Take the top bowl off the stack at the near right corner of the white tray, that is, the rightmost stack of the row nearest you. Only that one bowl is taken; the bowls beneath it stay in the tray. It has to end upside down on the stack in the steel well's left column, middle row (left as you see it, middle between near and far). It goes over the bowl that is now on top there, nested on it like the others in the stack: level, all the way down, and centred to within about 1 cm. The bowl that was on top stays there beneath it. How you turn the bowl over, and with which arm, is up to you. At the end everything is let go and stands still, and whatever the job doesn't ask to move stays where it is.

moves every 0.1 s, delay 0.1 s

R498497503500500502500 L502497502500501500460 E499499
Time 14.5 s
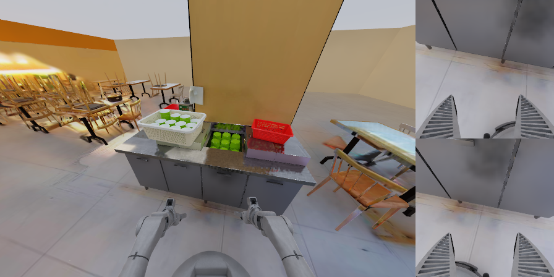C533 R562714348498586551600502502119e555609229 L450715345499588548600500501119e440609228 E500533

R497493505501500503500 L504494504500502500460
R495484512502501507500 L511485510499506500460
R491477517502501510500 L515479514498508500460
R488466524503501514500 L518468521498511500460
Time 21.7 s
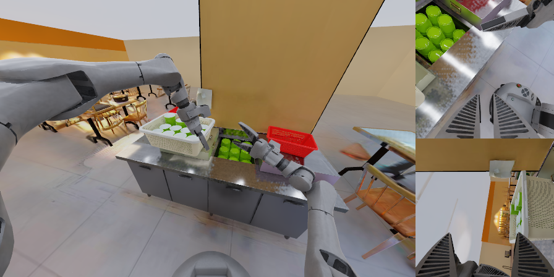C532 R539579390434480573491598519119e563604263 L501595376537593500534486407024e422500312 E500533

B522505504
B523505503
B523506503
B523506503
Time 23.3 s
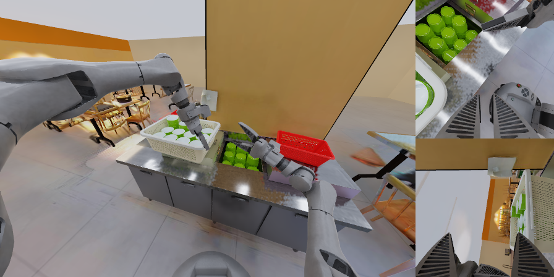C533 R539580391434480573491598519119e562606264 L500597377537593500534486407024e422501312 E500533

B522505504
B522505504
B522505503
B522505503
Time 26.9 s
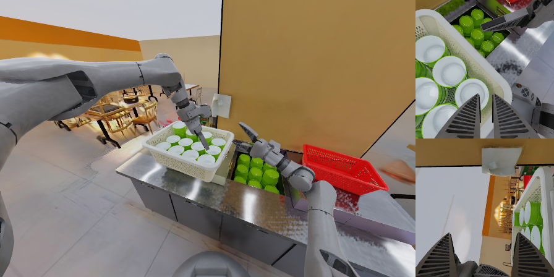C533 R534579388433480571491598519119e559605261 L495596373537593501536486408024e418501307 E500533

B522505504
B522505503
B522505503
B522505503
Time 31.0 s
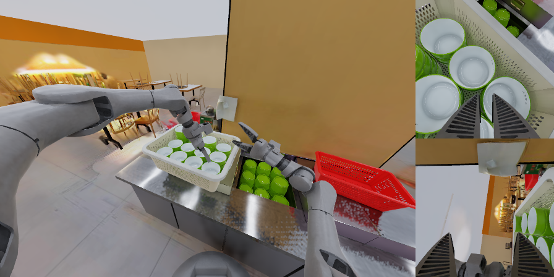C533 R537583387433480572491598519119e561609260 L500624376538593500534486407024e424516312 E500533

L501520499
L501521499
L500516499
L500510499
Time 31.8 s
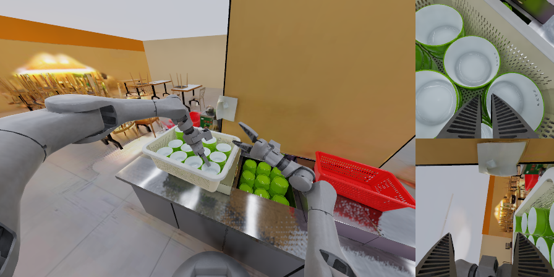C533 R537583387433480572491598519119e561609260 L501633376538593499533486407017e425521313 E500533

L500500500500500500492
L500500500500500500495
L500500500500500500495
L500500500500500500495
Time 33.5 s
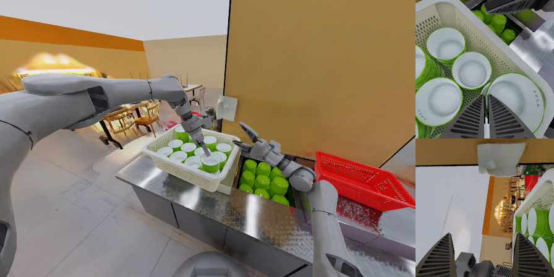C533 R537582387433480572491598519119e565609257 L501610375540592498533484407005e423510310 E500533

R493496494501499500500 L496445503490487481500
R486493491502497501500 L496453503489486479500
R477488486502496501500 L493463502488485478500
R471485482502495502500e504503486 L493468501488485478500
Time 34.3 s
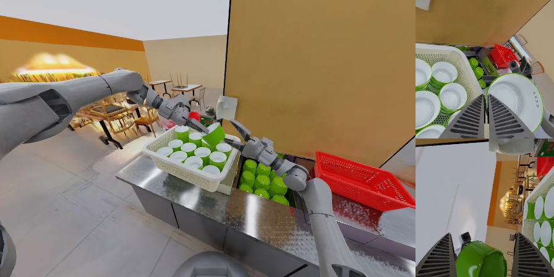C533 R521574378427474564487596524119e567611252 L499576378585553500540437433005e404515301 E500533

R468482492504494503500 L482486506487485478500
R467481493504493503500e502499506 L480486509487485477500
R466483497504492503500e505497512 L475489512488485478500
R471483502504493503500 L471490515488486478500
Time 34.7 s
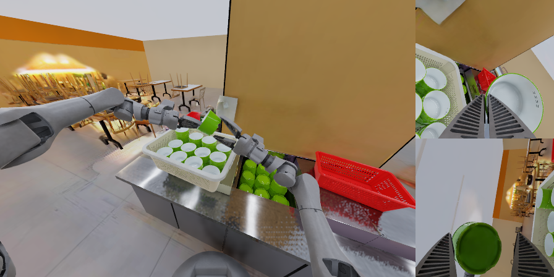C533 R508567375423469555481594527119e564610254 L492569381596525512528416453005e395525295 E500533

R476487506504494502500 L468493516490488482500
R479489506503495502500 L469495516493491486500
R485494505502496501500 L477495512496494491500
R489496503501497501500e509497507 L485497508498497495500
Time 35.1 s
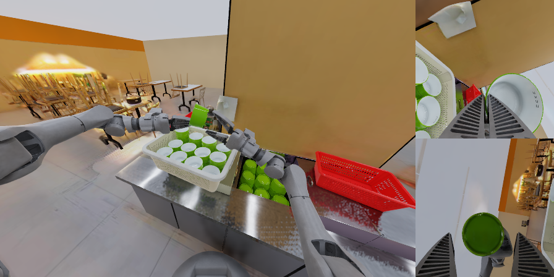C533 R500562377420464548476592530119e564608261 L481567387597506524514407467005e392531291 E500533

R494499501e510499501 L493496503499499497500
R500501502 L499497500
L501497498
L501497498
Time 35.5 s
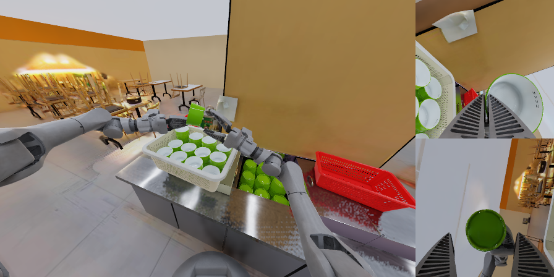C533 R497561377419463545475592530119e565608264 L478567389596504526512406468005e392532292 E500533

L501497498
L501497498
L501497499
L500498499
L500498500
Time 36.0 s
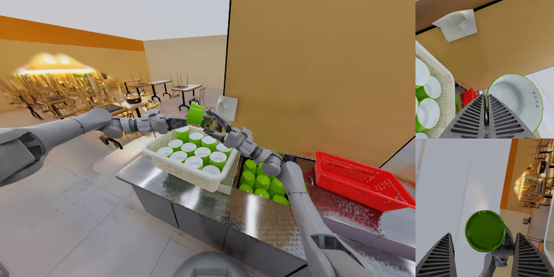C533 R497561378419463546475592530119e565608263 L478567389597503526512406468005e393532292 E500533

hold
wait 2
R498499501
R496498502
R491496505500501501500
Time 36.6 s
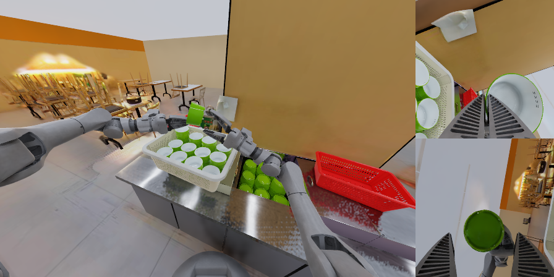C533 R497561378419463546475592530119e565608263 L478566389597503526511406468005e393532292 E500533

R487494507
R482492509501502501500
R481490511
R482489511500501501500
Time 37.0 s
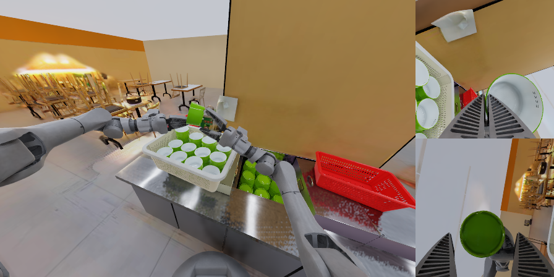C533 R492560380421462547474592530119e561607264 L478566389597503526511406468005e393532292 E500533

R485490511
R489493508500501500500
R493496505
R496499503501501500495
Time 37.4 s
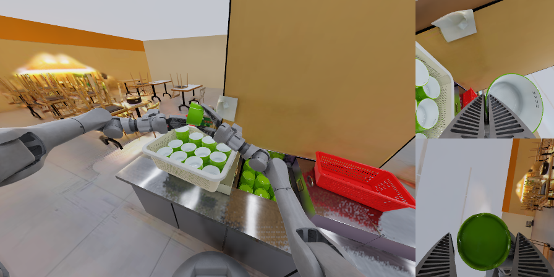C533 R487557383422461548473591530119e558607266 L478566389597503526511406468005e393532292 E500533

R498499502501500500495
R499499501500500500489
R499499500500500499489
R499499499500500499489
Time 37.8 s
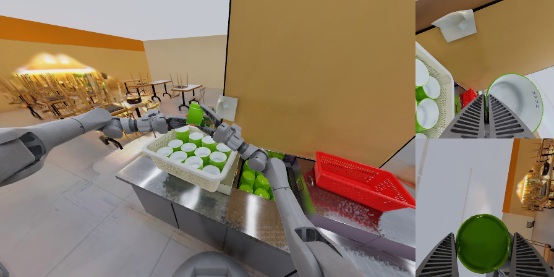C533 R486556384422460548472591530109e557606266 L478566389597503526511406468005e393532292 E500533

R499500500500500499489
R499500500500500499495
R499501500500500499495
R499501500501500499495
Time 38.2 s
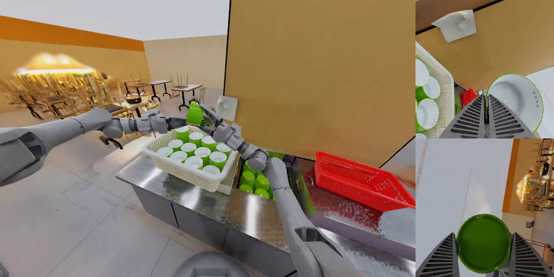C533 R486556384422461548473591530107e557606266 L478566389597503526511406468005e393532292 E500533

R499500500501500500505
hold
hold
hold
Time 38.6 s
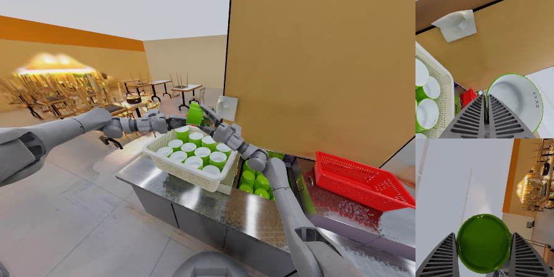C533 R486556384422460548472591531107e557606266 L478566389597503526511406468005e393532292 E500533

L500500499500500500525
L500500499500500500525
L500500500500500500516
hold
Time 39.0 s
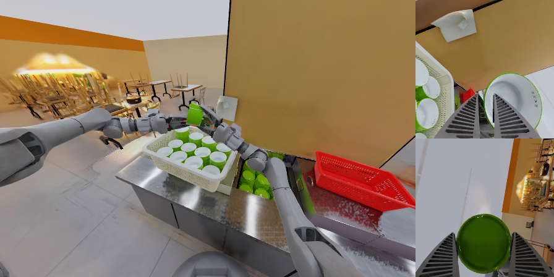C533 R486557384422461548473591531107e557606266 L478566388597503526511406468027e393532292 E500533

hold
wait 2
R505502499 L498500500
R510503499 L496499500
R525507499500500497500 L491498499
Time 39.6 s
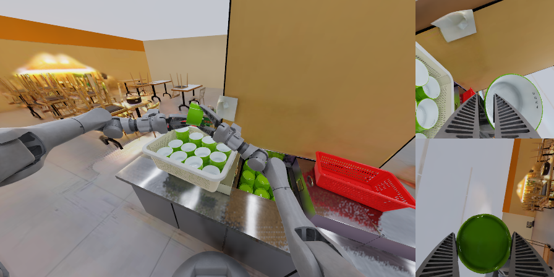C533 R487557384422460548473591531107e558606267 L478566389597503526511406468028e392532292 E500533

R537510498500500494500 L488497498
R549516497500500485500 L484495494
R555518495500499478500 L481494490
R555517494502499474500 L484496488
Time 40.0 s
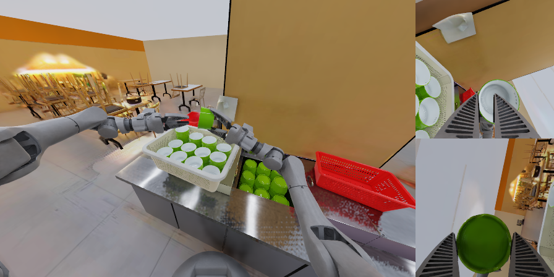C533 R502562383417471548485594530107e570605268 L473564387597502526511406468028e391531290 E500533

R552517495502499472500 L489497487
R549517495501499471500e573463509 L494499489
R549517496502499470500e572455506 L497500493
R550520498502500469500 L500500496
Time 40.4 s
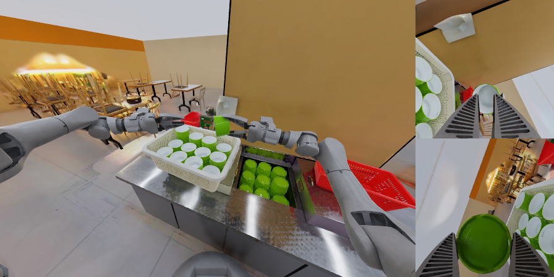C533 R520569380411503545520593532107e594594273 L468564383597503526511406468028e389530287 E500533

R547518497502499469500 L501499498
R544519496502499470500
R544518497502499470500e538450501
R542521496502499470500e535450498
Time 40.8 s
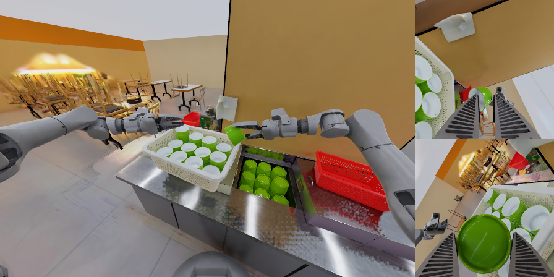C533 R537580378419540543555576534107e611577276 L468564382597503526511406469028e388530286 E500533

R546518500504500470500
R543522500503500471500
R540528497502499471500e513470500
R538532498503499472500e512475497
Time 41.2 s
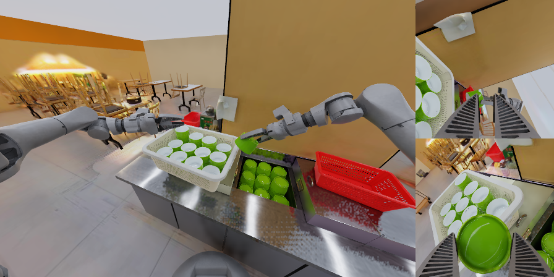C533 R553592376440568542580547537107e620563277 L469563382597503526511406469028e388530286 E500533

R539532501504499473500
R534541501503499476500
R530550498502499478500
R522561497500499483500e504507488
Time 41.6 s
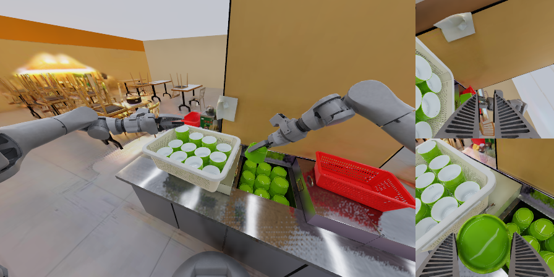C533 R568608376468584545591514539106e623559275 L469563382597503526511406468028e388530286 E500533

R517566498500499488500e504510485
R513560503502500495500
R506567500
R500573497
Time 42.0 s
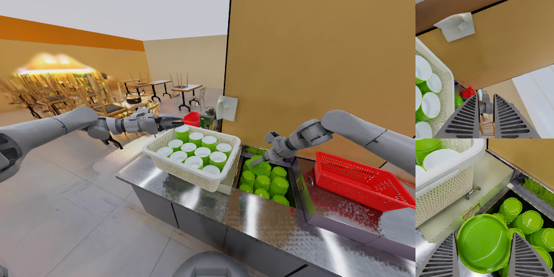C533 R575634376480587545592500540106e623565270 L469563382597503526511406468028e388530286 E500533

R496571500
R492559502
R491547502
R492529503
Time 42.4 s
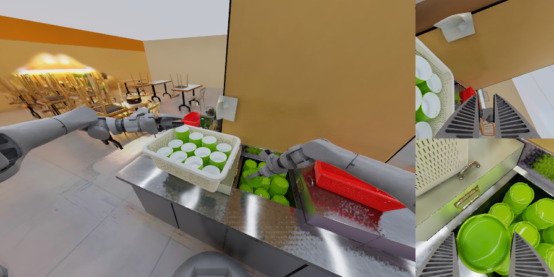C533 R574660376480587545592500540106e620574267 L469563382597503526511406468028e388530286 E500533

R494518502 Le501495501
R497508503 Le501495501
R499503501 L499494501
L500497500
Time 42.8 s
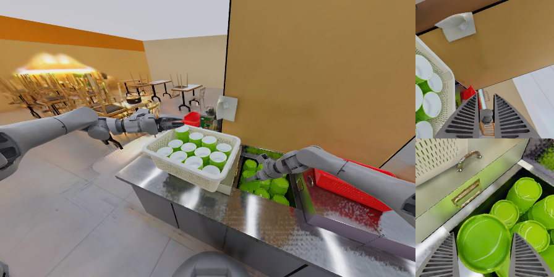C533 R572666377480587544592501540106e618577267 L469563382597503526511406468028e388529286 E500533

L500504499
L499504499
hold
hold
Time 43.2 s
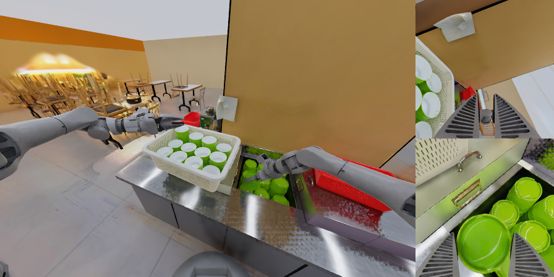C533 R572666377480587545592501540106e618577266 L469563382597503526511406469028e388529286 E500533

hold
hold
R501499505
R502500508
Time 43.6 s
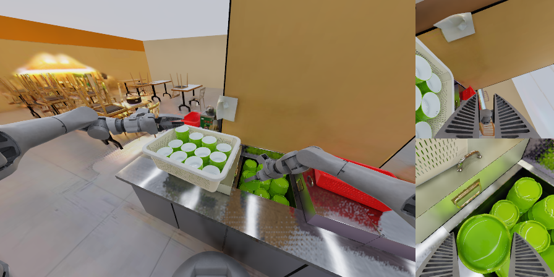C533 R572667377480587545592501540106e617577267 L468563382597503526511406469028e388529286 E500533

R504500518
R505501526
R508501536
R508502542
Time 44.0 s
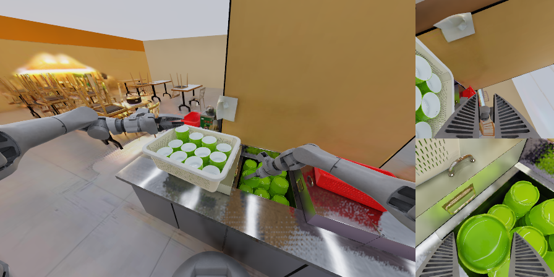C533 R575668384480587545592501540106e614578272 L468563382597503526511406468028e388528286 E500533

R508504546
R506505548
R504509540
R502511531
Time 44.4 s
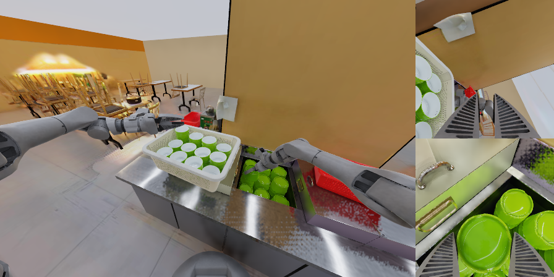C533 R579673400480588544592500540106e605579284 L468563382597503526511406468028e388528286 E500533

R500511517
R498507509
R498504504
R499501502
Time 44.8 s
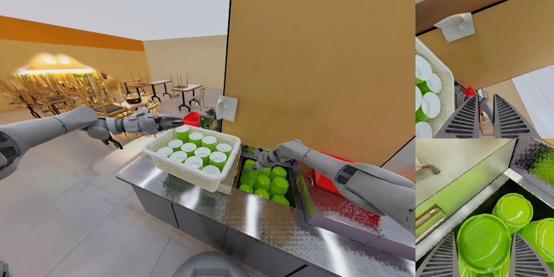C533 R580677405480587545592501540106e598579289 L468563382597503526511406468028e388528286 E500533

R499499501
R499498501
hold
hold
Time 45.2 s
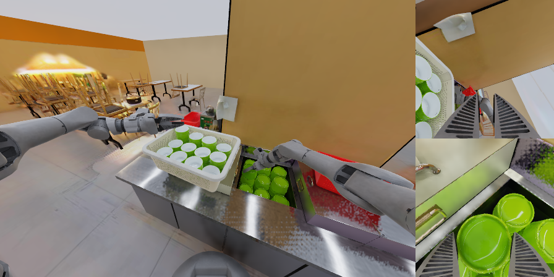C533 R579677406480587545592501540106e598579290 L468563382597503526511406468028e388528286 E500533

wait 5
R500503499
R500505498
R500508498
R500511499
R500512500
